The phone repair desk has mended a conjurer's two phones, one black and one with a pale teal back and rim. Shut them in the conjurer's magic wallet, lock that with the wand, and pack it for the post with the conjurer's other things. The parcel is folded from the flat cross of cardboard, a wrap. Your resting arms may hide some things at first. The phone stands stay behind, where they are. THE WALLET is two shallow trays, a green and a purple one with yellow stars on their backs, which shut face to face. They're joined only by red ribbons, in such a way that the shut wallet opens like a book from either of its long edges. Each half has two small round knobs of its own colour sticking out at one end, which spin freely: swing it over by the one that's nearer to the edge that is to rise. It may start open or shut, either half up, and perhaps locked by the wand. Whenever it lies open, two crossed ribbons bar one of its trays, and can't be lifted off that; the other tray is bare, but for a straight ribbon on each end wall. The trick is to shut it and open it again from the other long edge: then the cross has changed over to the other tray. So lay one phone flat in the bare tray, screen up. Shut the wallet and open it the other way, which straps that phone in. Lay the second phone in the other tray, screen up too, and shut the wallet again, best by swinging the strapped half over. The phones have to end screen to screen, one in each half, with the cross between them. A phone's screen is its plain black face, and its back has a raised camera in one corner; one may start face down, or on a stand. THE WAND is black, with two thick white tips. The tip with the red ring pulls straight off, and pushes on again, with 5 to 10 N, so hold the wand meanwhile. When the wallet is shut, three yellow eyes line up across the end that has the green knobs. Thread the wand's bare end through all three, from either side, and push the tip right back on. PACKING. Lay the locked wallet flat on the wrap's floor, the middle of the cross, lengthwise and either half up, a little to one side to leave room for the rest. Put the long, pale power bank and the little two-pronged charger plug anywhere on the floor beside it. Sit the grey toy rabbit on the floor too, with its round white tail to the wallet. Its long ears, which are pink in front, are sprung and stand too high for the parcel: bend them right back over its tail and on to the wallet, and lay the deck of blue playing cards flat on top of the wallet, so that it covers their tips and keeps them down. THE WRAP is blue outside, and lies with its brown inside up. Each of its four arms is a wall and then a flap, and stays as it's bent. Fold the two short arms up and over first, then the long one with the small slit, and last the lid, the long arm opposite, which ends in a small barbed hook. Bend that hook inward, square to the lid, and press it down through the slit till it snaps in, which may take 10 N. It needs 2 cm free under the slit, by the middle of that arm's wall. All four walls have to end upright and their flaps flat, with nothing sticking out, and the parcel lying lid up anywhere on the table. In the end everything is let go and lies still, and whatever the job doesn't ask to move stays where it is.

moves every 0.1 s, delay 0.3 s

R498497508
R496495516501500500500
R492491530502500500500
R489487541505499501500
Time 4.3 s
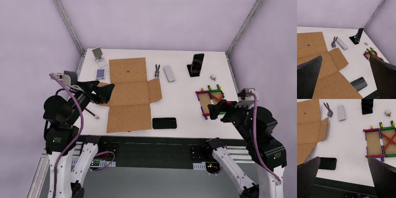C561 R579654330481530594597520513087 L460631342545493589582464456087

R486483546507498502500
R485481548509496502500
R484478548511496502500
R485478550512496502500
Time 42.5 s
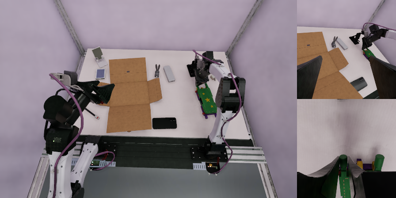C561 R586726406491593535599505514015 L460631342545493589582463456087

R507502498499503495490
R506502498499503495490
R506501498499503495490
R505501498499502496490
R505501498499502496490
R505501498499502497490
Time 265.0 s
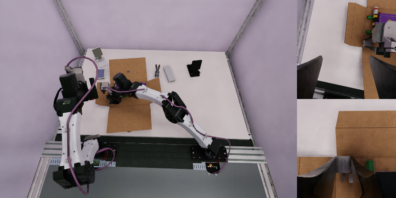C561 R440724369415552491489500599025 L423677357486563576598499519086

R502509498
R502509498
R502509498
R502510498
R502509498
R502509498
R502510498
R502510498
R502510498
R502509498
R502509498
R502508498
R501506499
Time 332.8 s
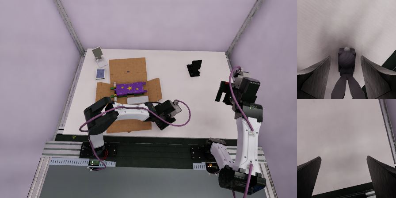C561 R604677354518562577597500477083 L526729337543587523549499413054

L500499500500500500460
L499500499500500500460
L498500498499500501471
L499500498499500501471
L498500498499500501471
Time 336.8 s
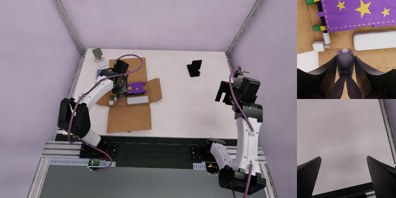C561 R604677354518562577597500477084 L462707376498589545600501503030

L495510506504495498490
L497508506504495499490
L497507505503496499490
L499504505503496499490
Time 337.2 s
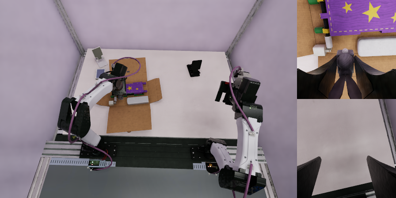C561 R604677354518562577597500477084 L460711377496589546600501507030

L498504504502496499490
L498506503502496499490
L498507502502496499490
L498507502501497500490
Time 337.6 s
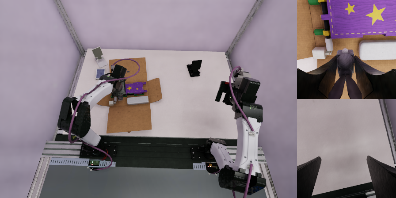C561 R604677354518562576597500477084 L459714378496588547600500509030

L499503503502497500490
L499500504502497500490
L499498503502497499490
L499498502502497499490
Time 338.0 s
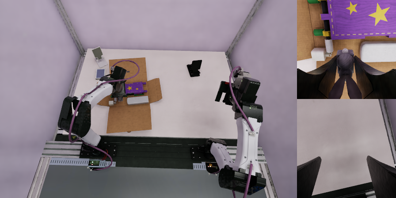C561 R604677354518562576597500477084 L459717377496588547600500510030

L499498502502497499490
L500498501
L500498501
L500498501
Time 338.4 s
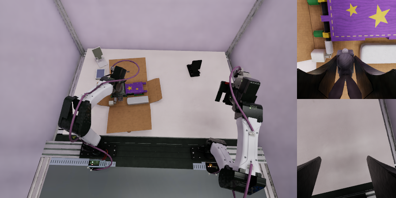C561 R604677354518562576597500477084 L459717378495588547599500510030

L500498501
L500497501
L500497501
L500497501
L499497501
L499497501
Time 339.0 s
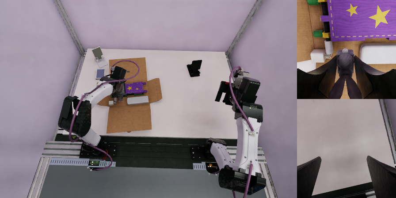C561 R604677354518562576597500477084 L459717378495588548599499511030

L500497501
L500498501
L500498501
L500498501
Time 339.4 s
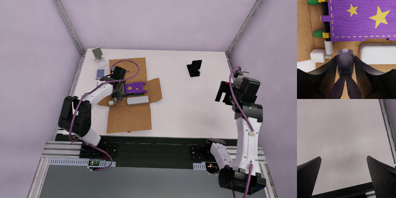C561 R604677354518562576597500477084 L459717378495588548599499512030

L500498500
L500498500
L500498500
L500497500
L500497500
L500497500
L500497500
L501500501
L502503501
L504510503
L505516504500499500490
L505515504
L505517504
L504515504499499500490
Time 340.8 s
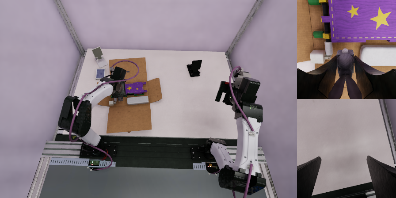C561 R604677354518562576597500477084 L459718379495587549599499513030

L504515504
L504512503
L503512501
L503510501
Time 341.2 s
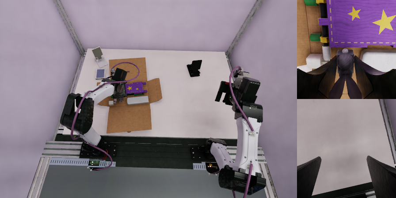C561 R604677354518562576597500477084 L459722380494588548599499515030

L504512501
L504510501
L503509501
L503511501
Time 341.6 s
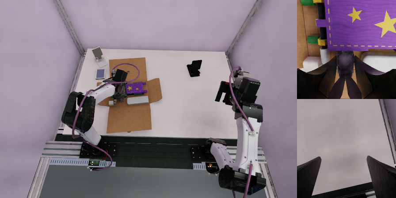C561 R604677354518562576597500477084 L459725380494588548599499515030

L503510501
L504510501
L504510501
L505510501
L504510501
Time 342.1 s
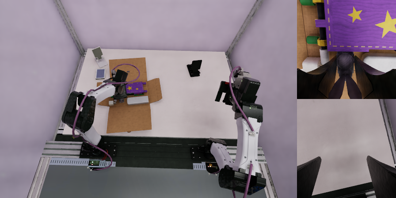C561 R604677354518562576597500477084 L459726380493588548599499515030

L504510501
L504510501
L505510501
L505509500
L505509500
L505507498
L505505497
L504506497
L504506496
L504507496
L504509496
L504510496
L504511496
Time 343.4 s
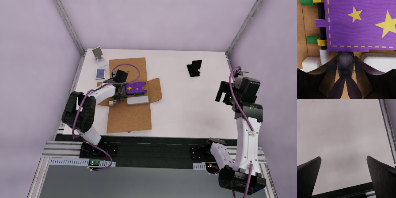C561 R604677354518562576597500477084 L459726380493587548599500516030

L504510496
L504510496
L504510496
L504510496
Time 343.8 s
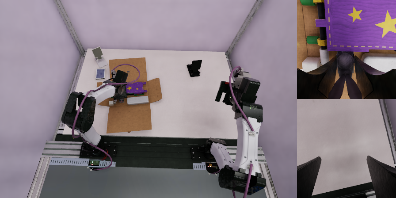C561 R604677354518562576597500477084 L459726380493587549599500516030

L504510496
L504510496
L504510496
L504510496
L504509496
L504507496
L504504495
L504500495
L504498494
L505495494
L505497494
L505498494
L504500496
L503503497
L503506497499500500490
L502508498
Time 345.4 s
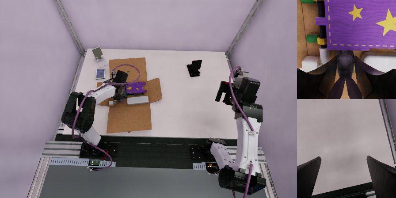C561 R604677354518562576597500477084 L459726379492587548599500516030

L503508498
L503507500
L503506500
L503505499
L502505499
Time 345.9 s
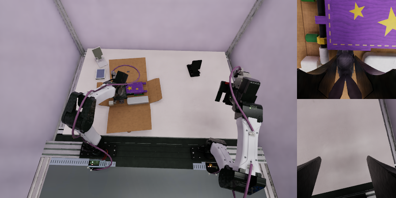C561 R604677354518562576597500477084 L459727379492587548599499517030

L502505498
L502504498
L503504498
L503504498
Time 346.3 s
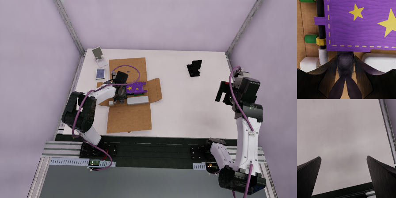C561 R604677354518562576597500477084 L459727379493587548599499517030

L503504498
L502504498
L502504498
L502504498
L502504498
L502504498
L502504498
L502503499
L502502499
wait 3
L501500500500500499514
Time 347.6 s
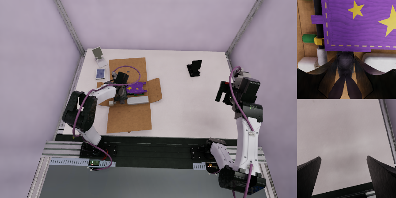C561 R604677354518562576597500477084 L460728379492588548599500516030

L501500500500500499513
L500500500500500500512
hold
hold
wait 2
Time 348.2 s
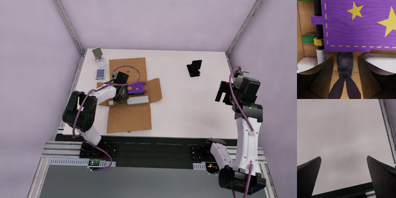C561 R604677354518562576597500477084 L460728379493587548599500516042

L500497499
L500494499
L500486499
L500478499
L500465502
L500451507
L496446520504501498506
L491449528504501498506
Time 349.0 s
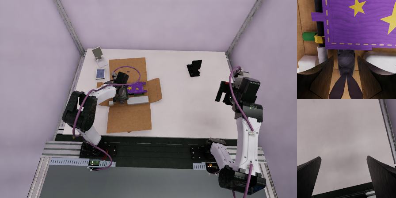C561 R604677354518562576597500477084 L459728378492589546599501516042

L483464534502502498516
L478477537501503499512
L478489538499504499508
L485495526498505500500
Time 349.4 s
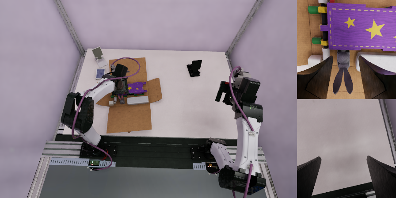C561 R604677354518562576597500477084 L459715385493586550598498517049

L485492528500506499510
L483489532503506499510
L477487540504506499508
L480488534504505499500
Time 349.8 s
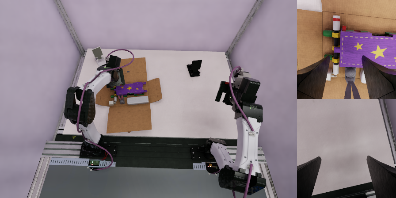C561 R604677354518562576597500477084 L452713395492586550598498519060

L480488535505506499511
L479488535506506499511
L474487542507506499508
L477487536507505499500
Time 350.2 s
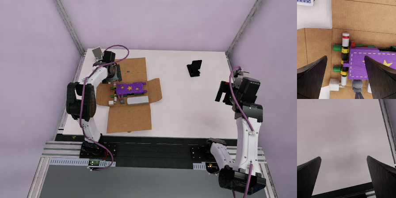C561 R604677354518562576597500477084 L446714403492586550598499518069

L475487535507506500507
L474487535508506500507
L470487540509507500506
L474488534508505500500
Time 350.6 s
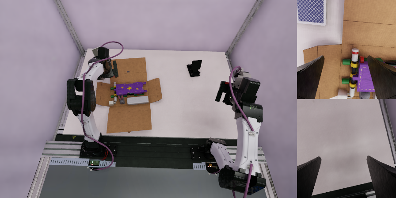C561 R604677354518562576597500477084 L439714411492585552598498517080

L471488532508506500500
L472488531508506501500
L471487533508506501500
L471487531508505501500
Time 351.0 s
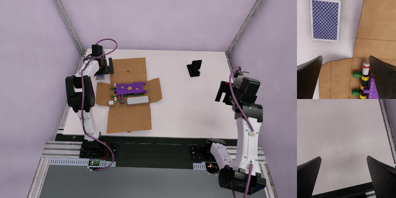C561 R604677354518562576597500477084 L429715419492583555599499516086

L476490526507506501500
L482491522507506501500
L485492519507506501500
L487491518507505500500
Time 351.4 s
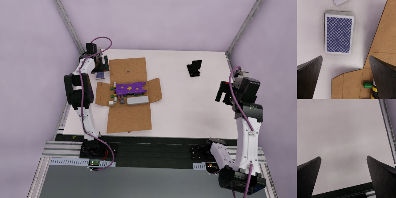C561 R604677354518562576597500477084 L422716425492582557599499515086

L488490518507505500500
L488489518507504500500
L491487517507504500500
L493489515507504500500
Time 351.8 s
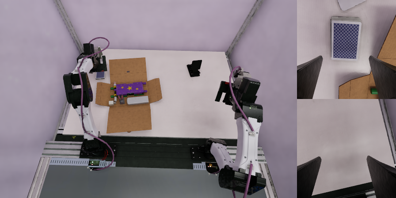C561 R604677354518562576597500477084 L417718427492581558599500513086

L494490514506504500500
L494492513506504500500
L494494511505503500500
L495493510505503500500
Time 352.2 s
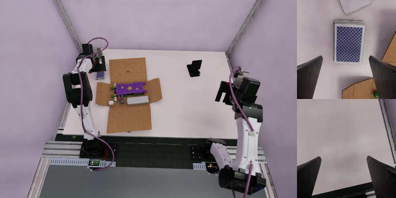C561 R604677354518562576597500477084 L415719429493580559599500513086

L496492509504503500500
L496492508504503499500
L496493507503503499500
L496493507503503499500
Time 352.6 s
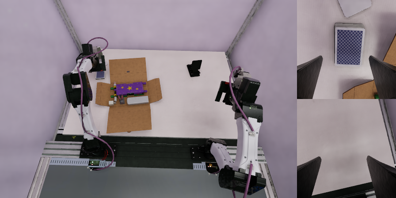C561 R604677354518562576597500477084 L415719430492579560599500512086

L496493507503503499500
L496493507503503500500
L496492507504503500500
L496492507504502500500
L497491507504502500500
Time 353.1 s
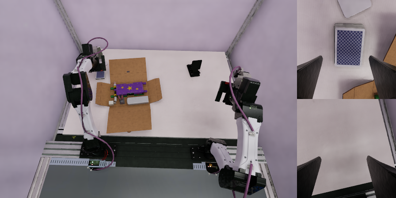C561 R604677354518562576597500477084 L415719430493579560599500512086

L498492506503502500500
L498493506503502500500
L498493505503502500500
L498492506503502500500
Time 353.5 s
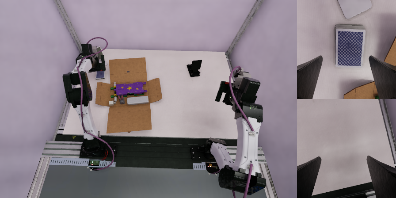C561 R604677354518562576597500477084 L414719430493579561599500512086

L498493505503502499500
L498493505502502499500
L498492505503502500500
L498493505502502500500
L498493505502502500500
L498493505502502500500
L498493505502502500500
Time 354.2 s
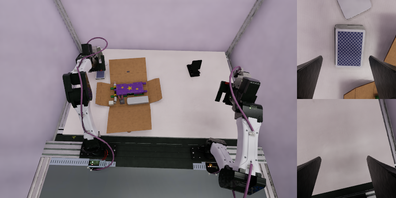C561 R604677354518562576597500477084 L414719430493579561599500511086

L498493505502502500500
L498493505502502500500
L498494504
L499496502
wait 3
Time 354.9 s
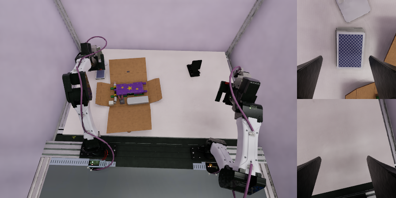C561 R604677354518562576597500477084 L414717432494578563599500510086

hold
hold
hold
hold
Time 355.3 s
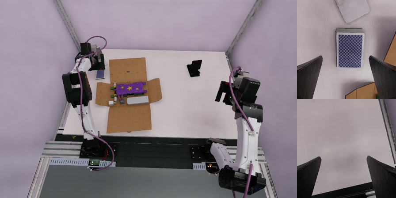C561 R604677354518562576597500477084 L414717432494578563600500509086

L503504500
L506508501
L508516503
L510522504
L510520505
L509520504
L509520502
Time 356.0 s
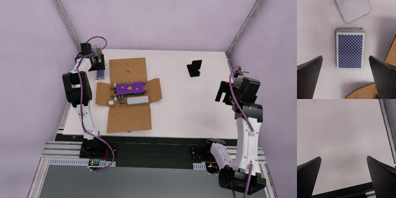C561 R604677354518562576597500477084 L414718432495578562600499509086

L508521500
L507519498
L507519497
L506518498
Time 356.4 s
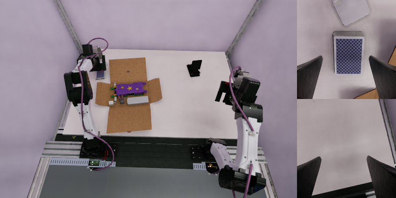C561 R604677354518562576597500477084 L415722434495577563600500508086

L506518498
L506518497
L506518496
L506517496
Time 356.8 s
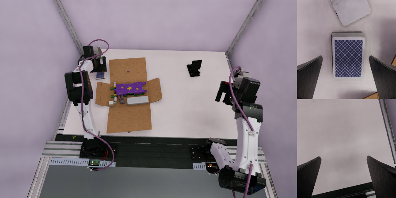C561 R604677354518562576597500477084 L415724434495577563600500508086

L506514496
L506513496
L506512496
L506511496
